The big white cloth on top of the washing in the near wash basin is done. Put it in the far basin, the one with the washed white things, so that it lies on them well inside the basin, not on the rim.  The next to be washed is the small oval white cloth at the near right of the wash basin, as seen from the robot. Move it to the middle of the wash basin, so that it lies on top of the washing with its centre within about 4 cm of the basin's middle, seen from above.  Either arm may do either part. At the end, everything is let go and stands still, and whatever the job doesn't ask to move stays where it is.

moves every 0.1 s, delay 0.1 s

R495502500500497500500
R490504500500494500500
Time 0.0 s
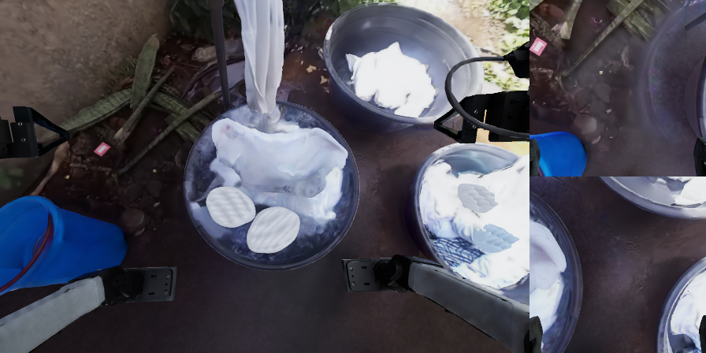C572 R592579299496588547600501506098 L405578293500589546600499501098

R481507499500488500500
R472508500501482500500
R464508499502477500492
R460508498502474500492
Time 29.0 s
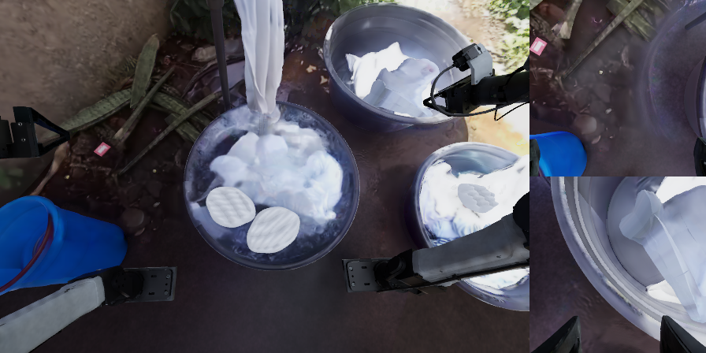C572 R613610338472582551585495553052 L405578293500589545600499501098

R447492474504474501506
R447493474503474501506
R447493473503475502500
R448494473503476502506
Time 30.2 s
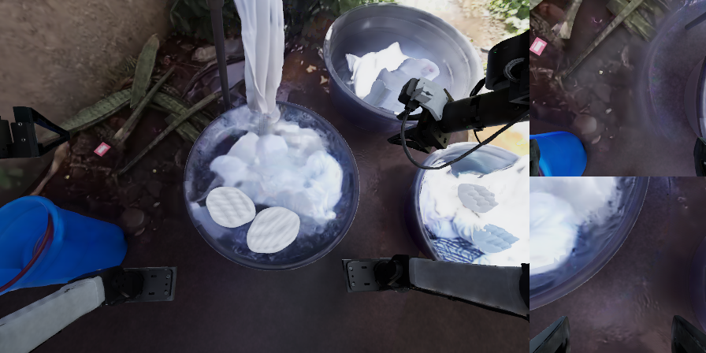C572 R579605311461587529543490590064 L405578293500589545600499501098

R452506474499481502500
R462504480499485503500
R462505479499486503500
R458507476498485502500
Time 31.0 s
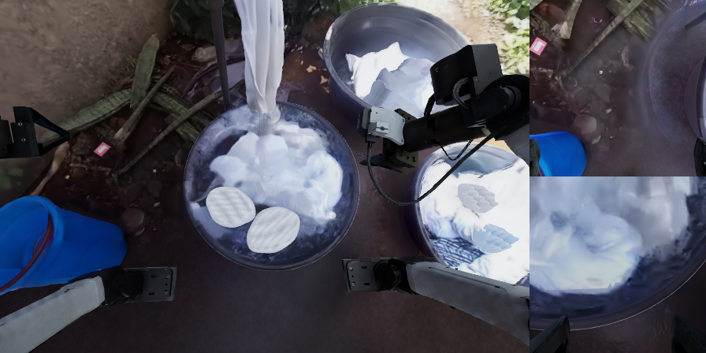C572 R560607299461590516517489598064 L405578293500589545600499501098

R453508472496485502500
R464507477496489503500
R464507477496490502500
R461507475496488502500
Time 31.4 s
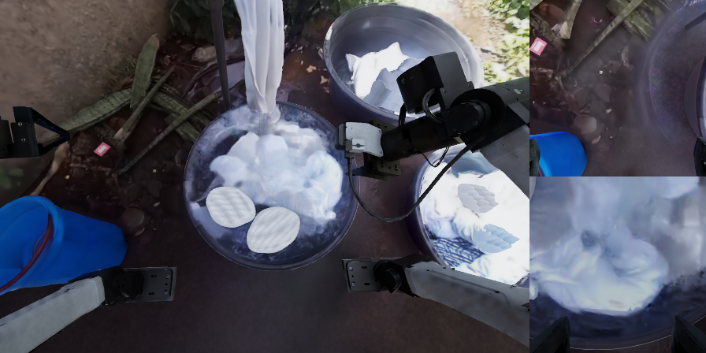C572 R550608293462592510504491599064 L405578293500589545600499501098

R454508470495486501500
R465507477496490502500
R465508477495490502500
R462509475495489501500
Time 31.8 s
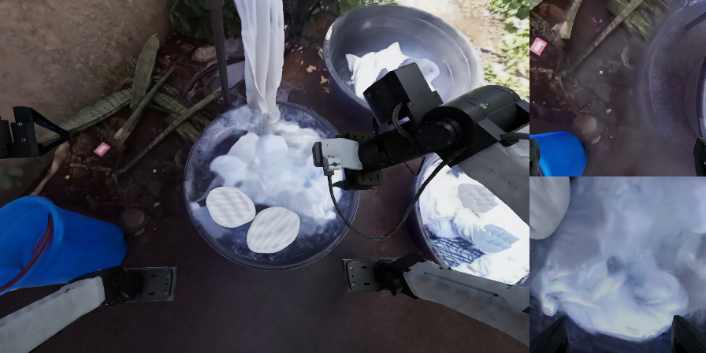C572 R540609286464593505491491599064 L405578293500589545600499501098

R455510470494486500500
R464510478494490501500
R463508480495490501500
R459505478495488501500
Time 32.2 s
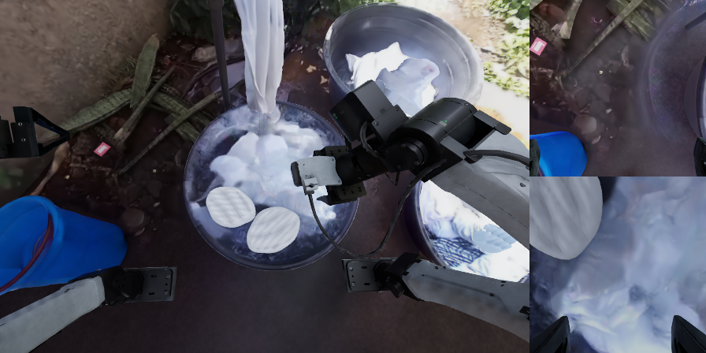C572 R531612279468595498479495598064 L405578293500589545600499501098

R451505473495486501500
R461504479495490502500
R465503480495491502500
R466502481495491502500
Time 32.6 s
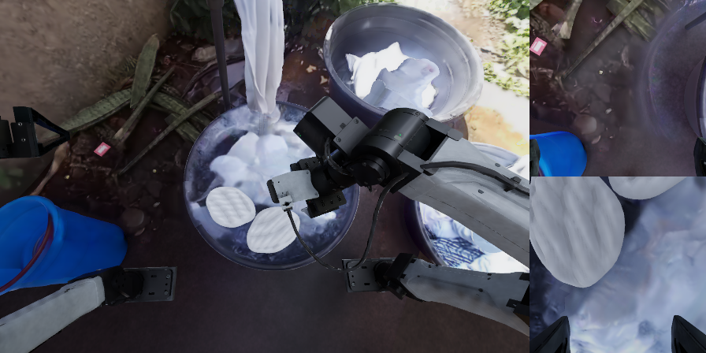C572 R522613273472596494468497595064 L405578293500589545600499501098

R465503479495490502500
R469504480495491501500
R473504481495492501500
R479503485495494502500
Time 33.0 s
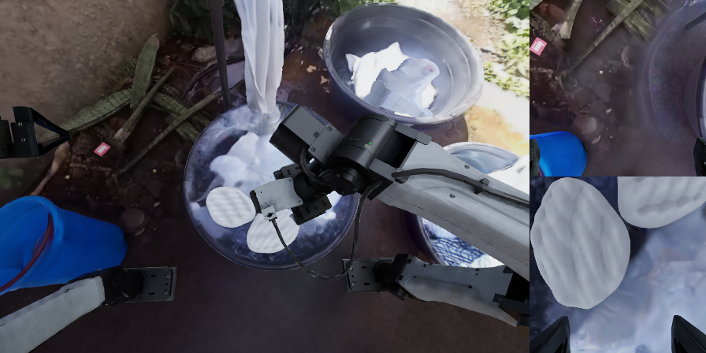C572 R514614270473596492460497592064 L405578293500589545600499501098

R481503486494495502500
R482502486494495502500
R480503484494495502500
R480503483494495502500
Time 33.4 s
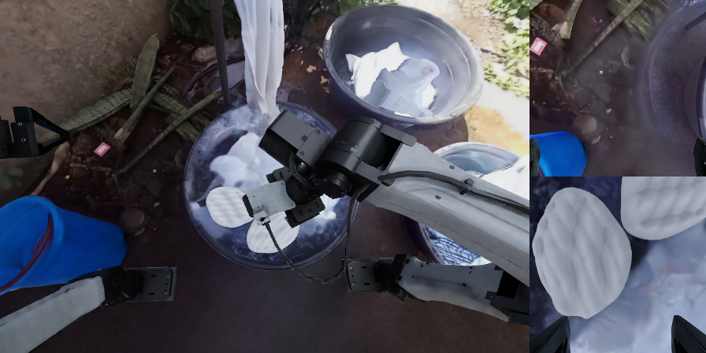C572 R512614268475596491457498590064 L405578293500589545600499501098

R480503484494495502500
R481503484494495502500
R483503485494495502500
R486503487494496502500
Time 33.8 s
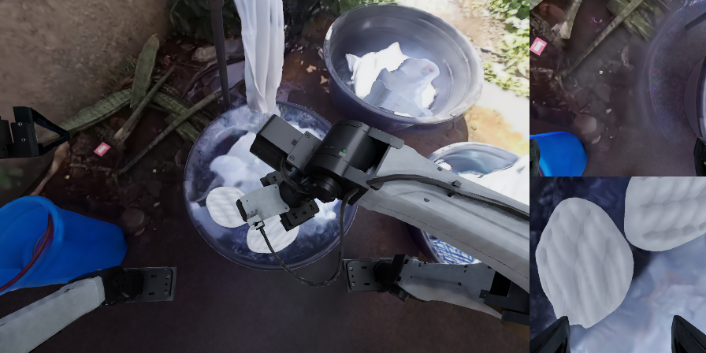C572 R509614267475596490455498589064 L405578293500589545600499501098

R487502488495497502500
R487502488495497502500
R488502488495497502500
R488502488494497502500
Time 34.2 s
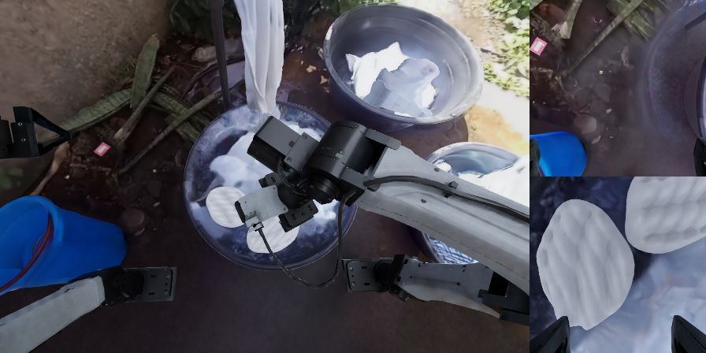C572 R509614266476596489454498589064 L405578293500589545600499501098

R490502489494497502500
R492500492495498503500
R495499494497499503500
R497499496
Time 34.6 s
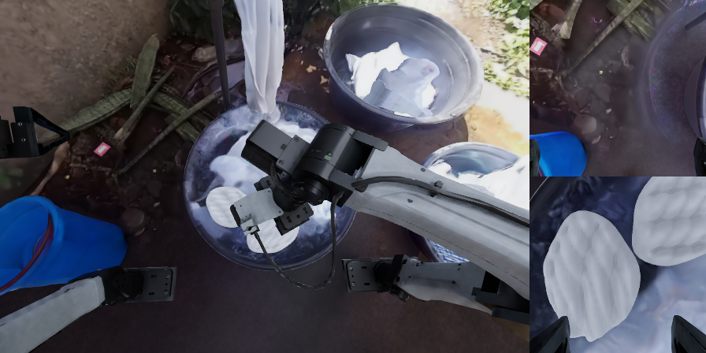C572 R507615264475596485453501588064 L405578293500589545600499501098

R499500498
hold
hold
hold
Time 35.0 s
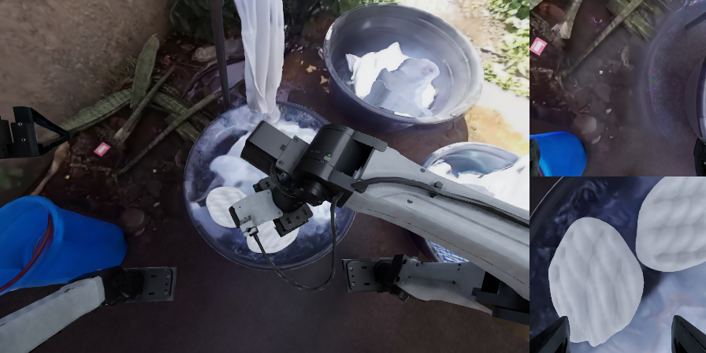C572 R506615263474595483452502588064 L405578293500589545600499501098

hold
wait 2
R502501500
R501511500500500499505
R501521500500501499505
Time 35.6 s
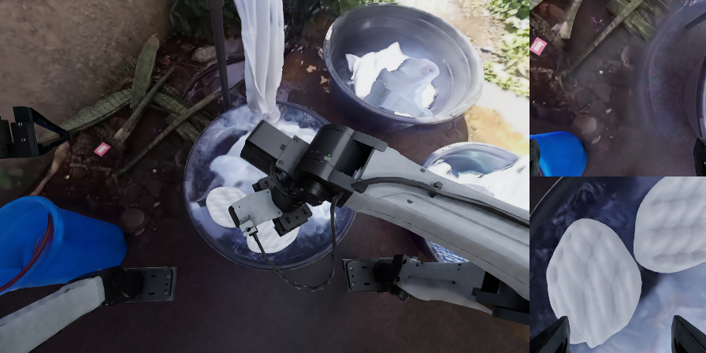C572 R505615264474595484452501588065 L405578293500589545600499501098

R502533499
R502540498
R503529497
R504527497499500497500
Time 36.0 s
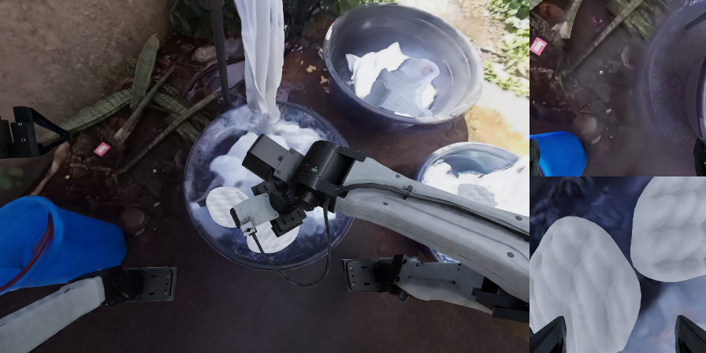C572 R505625264472595485453500588068 L405578293500589545600499501098

R502529498
R504530498499500497500
R505528497498500496500
R505521497498500496500
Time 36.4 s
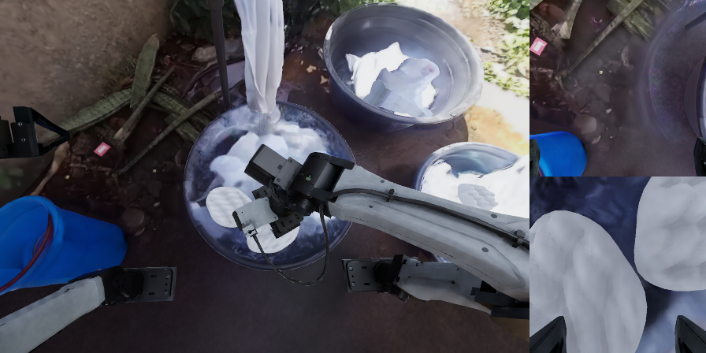C572 R504631264471595486453499588068 L405578293500589545600499501098

R505518497498500496500
R505518497498500495467
R505518497498500495467
R503516502501501496460
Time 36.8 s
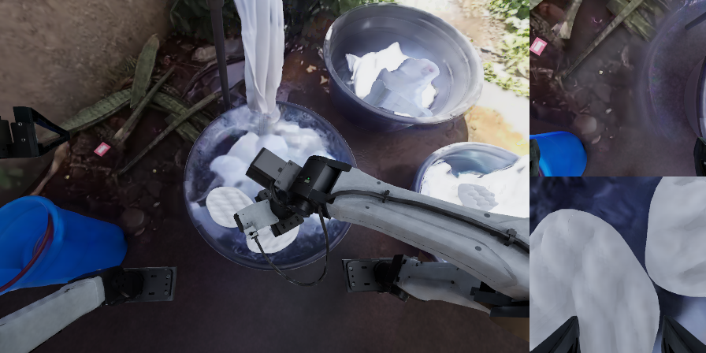C572 R505633262471594483453501588051 L405578293500589545600499501098

R503517504501501496460
R503515503501500496460
R503513503501500496460
R507506505501500495490
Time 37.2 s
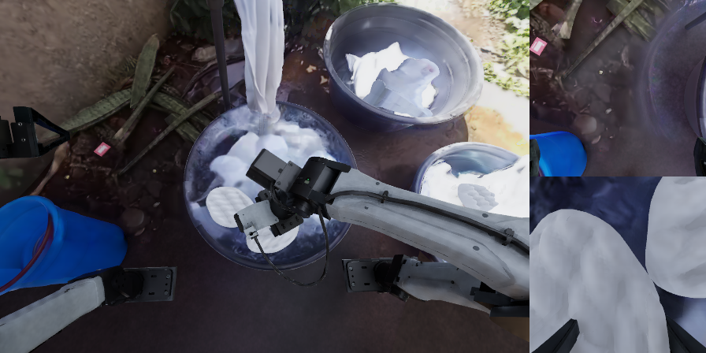C572 R505633262471594483453501588050 L405578293500589545600499501098

R511499507501500495490
R514491509501500496490
R516484510502500497490
R510485511503499499490
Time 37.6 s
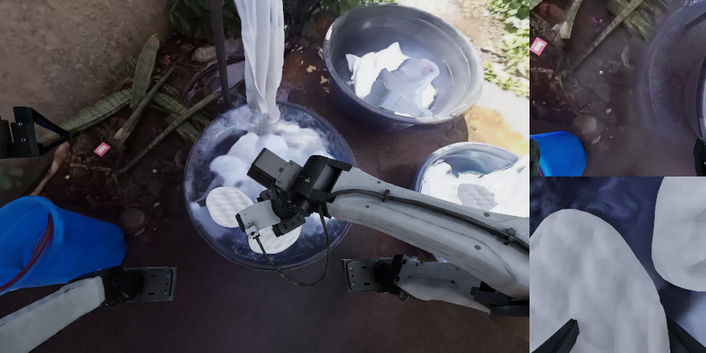C572 R507633262474595481454505588050 L405578293500589545600499501098

R503486511505499501490
R499487511505498502490
R499487511505499502490
R498488511505499502490
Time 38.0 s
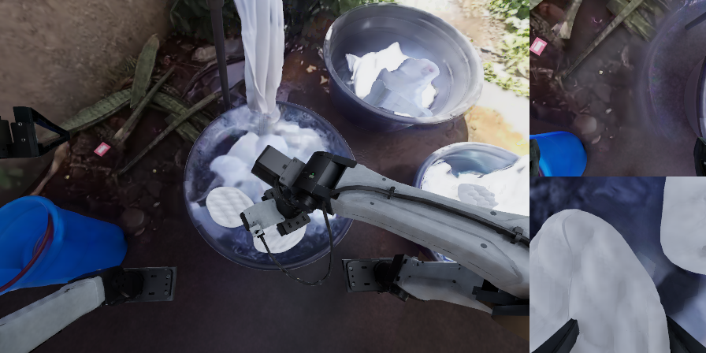C572 R509633262476595480454506588050 L405578293500589545600499501098

R498488511505499502490
R498490509504499502490
R499493506503499502490
R500496503
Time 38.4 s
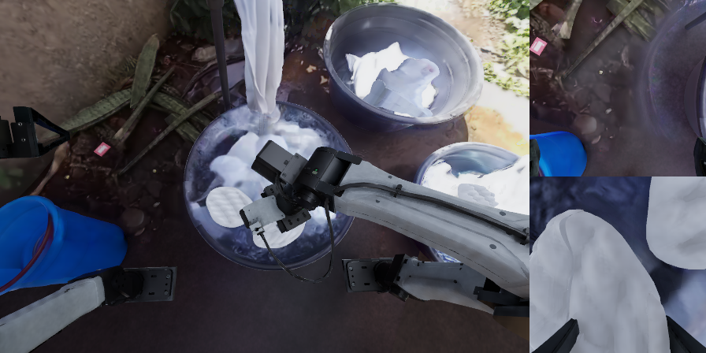C572 R509630264474595484453503588050 L405578293500589545600499501098

hold
hold
hold
hold
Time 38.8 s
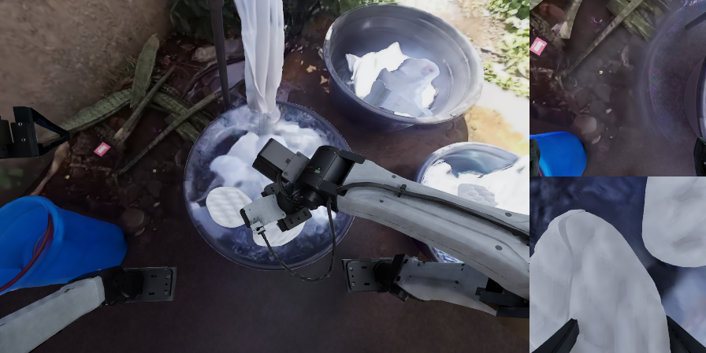C572 R509630265474595484452501588050 L405578293500589545600499501098

R503499506
R506497512500501500490
R509497525500504500490
R509498534499506500490
R506501526499504500490
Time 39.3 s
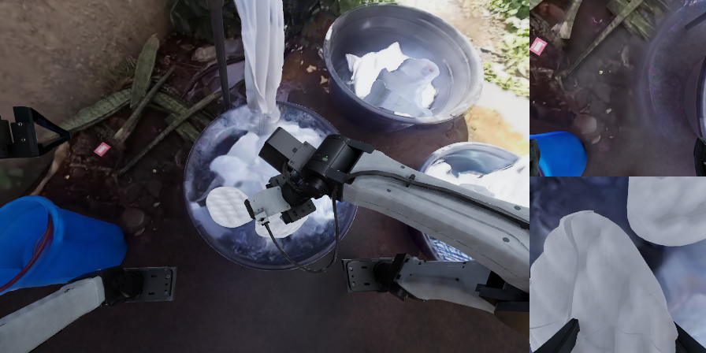C572 R512627271473595486456501590048 L405578293500589545600499501098

R500508526498506499460
R498513529497510498460
R497515529496511498462
R495518532496514498468
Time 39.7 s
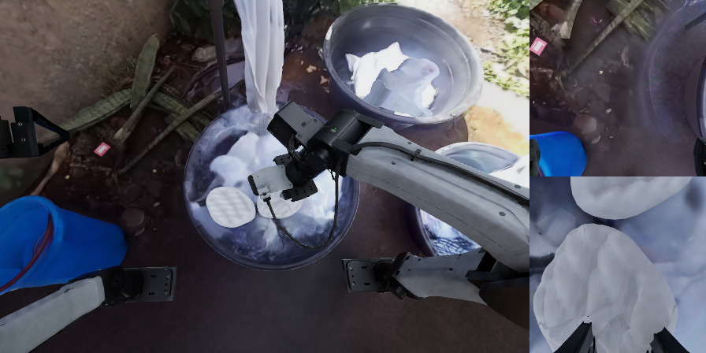C572 R513626281471595490463498593033 L405578293500589545600499501098

R491520533496516498468
R491521531497516498468
R491523528497515498490
R491525526498513497490
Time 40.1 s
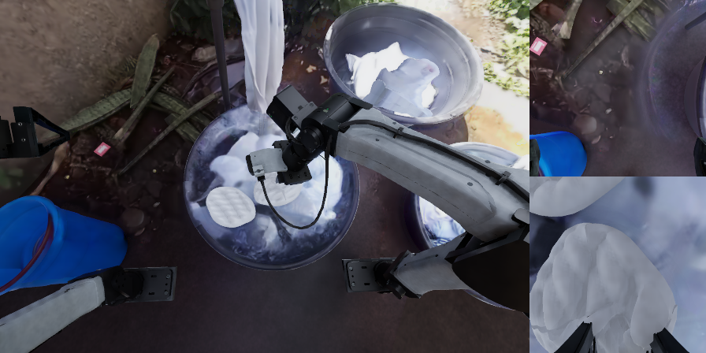C572 R511627290469595491475501597033 L405578293500589545600499501098

R492528525498511497490
R494529522499509497490
R495530520499507497490
R496531519500506496490
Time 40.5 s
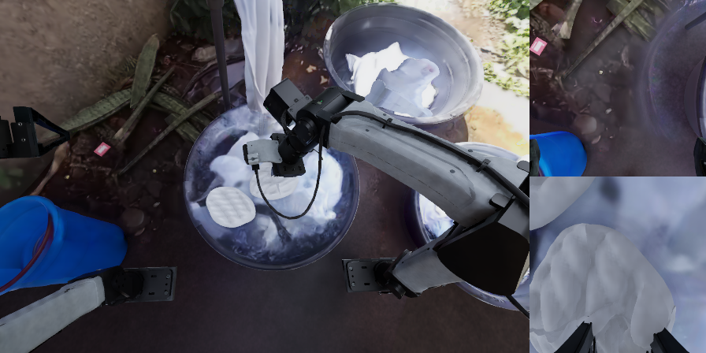C572 R508628294467594492483502598033 L405578293500589545600499501098

R497532519500505496490
R498532516500504495490
R499532515500504495490
R499531516501504495531
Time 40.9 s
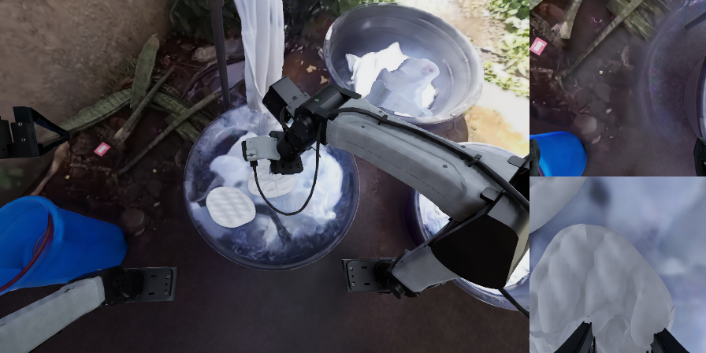C572 R507628296466594492484503599033 L405578293500589545600499501098

R500530517501504495531
R501528516499503494524
R503524506496502494500
R502518503497502496500
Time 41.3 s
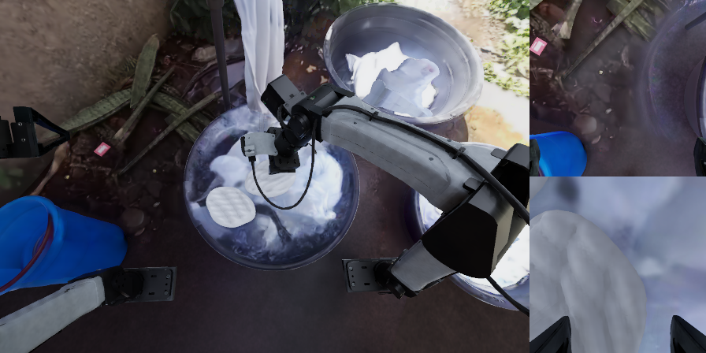C572 R507631301467594496486500599063 L405578293500589545600499501098

R502514503498502497500
R502515502498502496500
R502515502498502497500
R502515502498502497500
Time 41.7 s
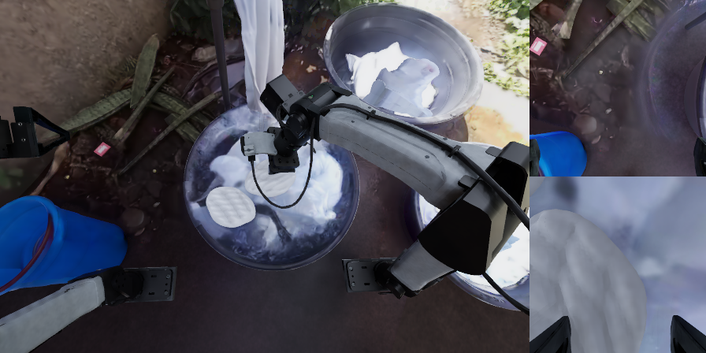C572 R507631301468595496486500599063 L405578293500589545600499501098

R502516502498502496500
R502515502498502497500
R502513501498501497500
R502511501498501498500
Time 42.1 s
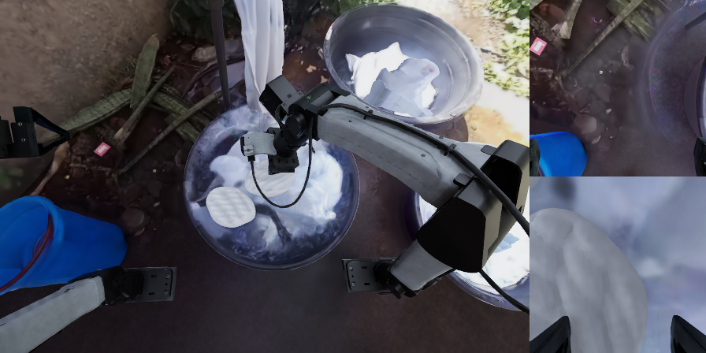C572 R507632301468595495486501599063 L405578293500589545600499501098

R502510501
R502510500
R502509500
R502509500
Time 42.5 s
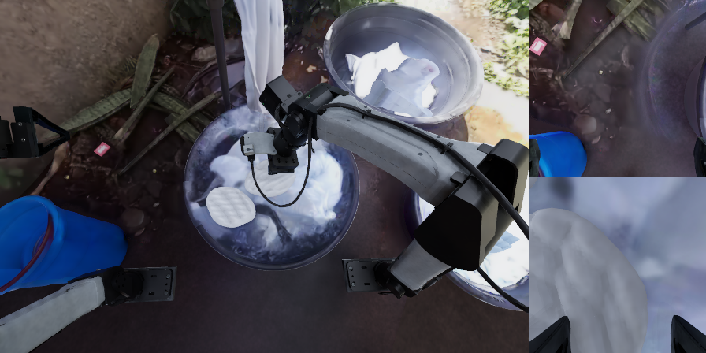C572 R507633301468595494487502599063 L405578293500589545600499501098

R502509500
R502508500
R502508500
R502508500
R502508500
R502508500
R502507500
R502507500
R502507500
R502507500
R502507500
R502500500
R502491499
R504477497
